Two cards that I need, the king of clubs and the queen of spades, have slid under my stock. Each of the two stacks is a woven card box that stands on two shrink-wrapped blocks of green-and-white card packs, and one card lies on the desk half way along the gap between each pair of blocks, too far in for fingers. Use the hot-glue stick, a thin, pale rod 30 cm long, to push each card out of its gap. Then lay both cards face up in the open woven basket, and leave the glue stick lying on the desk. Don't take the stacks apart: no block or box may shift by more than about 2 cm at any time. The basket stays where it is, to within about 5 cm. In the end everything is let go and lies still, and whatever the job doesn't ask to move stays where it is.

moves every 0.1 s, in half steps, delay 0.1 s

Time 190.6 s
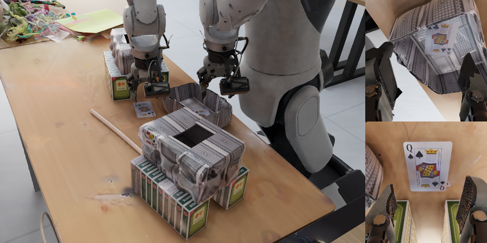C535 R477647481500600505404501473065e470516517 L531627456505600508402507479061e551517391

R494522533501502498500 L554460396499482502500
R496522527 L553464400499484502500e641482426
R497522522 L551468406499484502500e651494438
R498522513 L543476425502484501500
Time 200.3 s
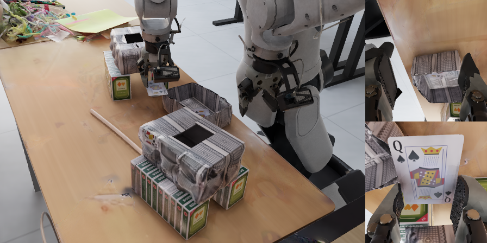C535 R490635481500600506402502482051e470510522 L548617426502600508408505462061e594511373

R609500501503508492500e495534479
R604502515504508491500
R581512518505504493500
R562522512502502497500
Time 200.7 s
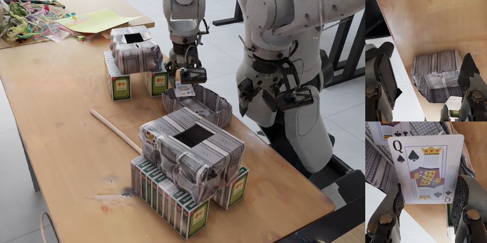C535 R509635483505599509401506488051e469516518 L548617426502600508408505462061e594511373

R537542507
R523560506e493562485
R507566505e493564490
R505562506
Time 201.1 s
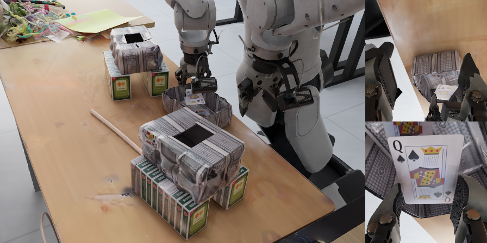C535 R514646484506599509401507488051e469525514 L548617426502600508408505462061e594511373

R500548503
R500538503
R502530501
R502524501
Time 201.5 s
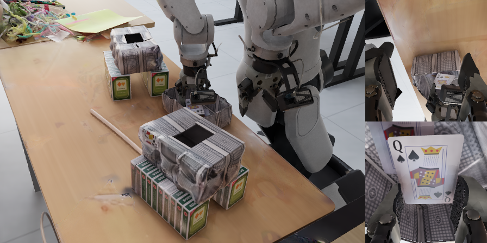C535 R514653484506599509401507488051e469531512 L548617426502600508408505462061e594511373

R500514500
R500506500
R500504500500500497514
R500502500500500497510
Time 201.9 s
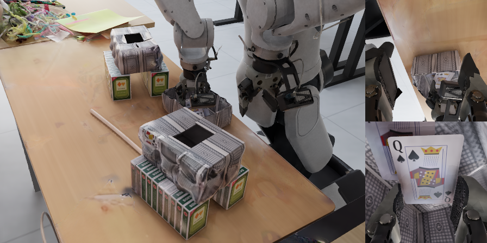C535 R515654484507599509401508488058e469533512 L548617426502600508408505462061e594511373

R496502499500502500505
hold
hold
hold
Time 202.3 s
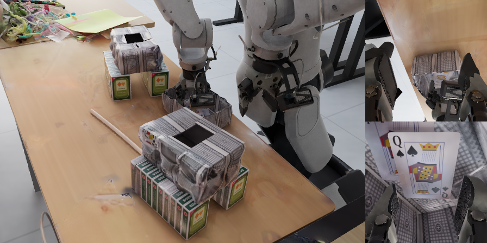C535 R514654484507599509401508489061e469533512 L548617426502600508408505462061e594511373

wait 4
R500490500
R500478500
R501446498
R500422497
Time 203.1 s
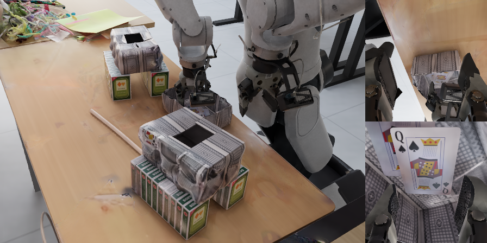C535 R515648485508599510401509489061e469527514 L548617426502600508408505462061e594511373

R494410488
R488410482
R477420464e496456529
R467430450e499468522
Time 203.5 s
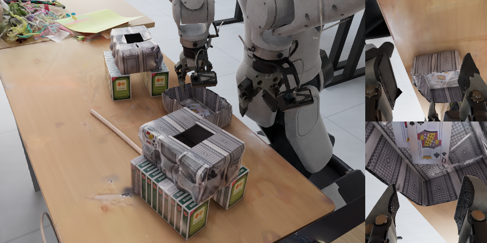C535 R512631481508599510401509488061e469518518 L548617426502600508408505462061e594511373

R464448443
R466458447
R477472464
R484482474
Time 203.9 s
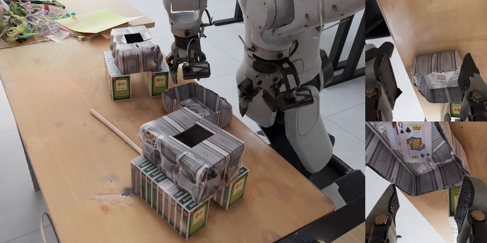C535 R507625472507599509401508489061e469514520 L548617426502600508408505462061e594511373

R494490488
R498494496
hold
hold
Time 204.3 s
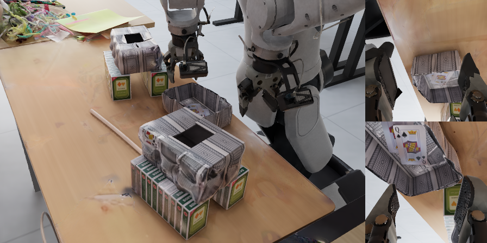C535 R506624471507599509401508489061e469513519 L548617426502600508408505462061e594511373

hold
hold
hold
hold
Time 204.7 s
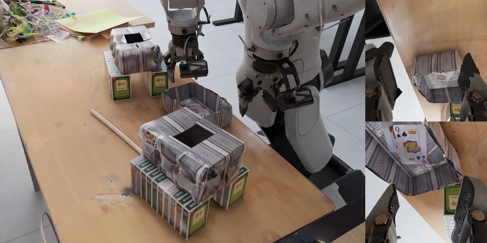C535 R506623471507599509401508489061e469513519 L548617426502600508408505462061e594511373

hold
hold
hold
hold
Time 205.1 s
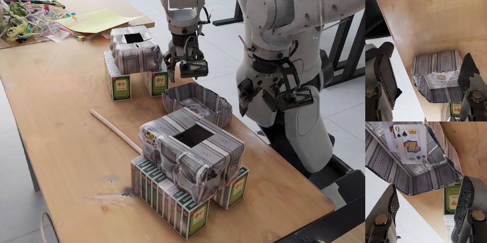C535 R506623471507599509401508489061e469513519 L548617426502600508408505462061e594511373

hold
hold
hold
hold
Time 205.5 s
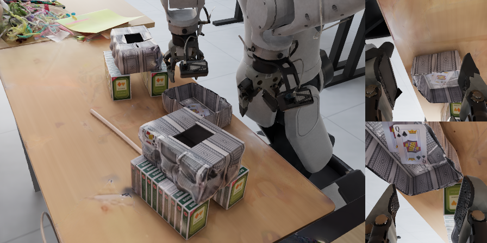C535 R506623471507599509401508489061e469513519 L548617426502600508408505462061e594511373

done
